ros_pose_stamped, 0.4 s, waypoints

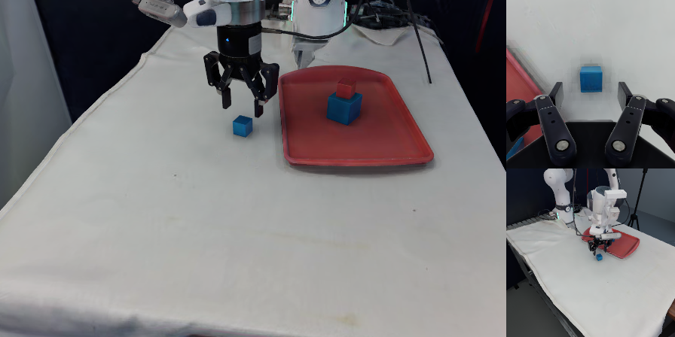R 517 -126 54, -1 0 -100, -36 -93 0, 67. Camera 1215 9 447, -79 -13 -60, -15 99 -2
pose: {position: {x: 0.5168, y: -0.1259, z: 0.0541}, orientation: {x: -0.983, y: 0.183, z: 0.003, w: 0.001}}
gripper: {position: 0.0668}

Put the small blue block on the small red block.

pose: {position: {x: 0.5175, y: -0.1263, z: 0.0216}, orientation: {x: -0.983, y: 0.183, z: 0.003, w: 0.000}}
gripper: {position: 0.0659}
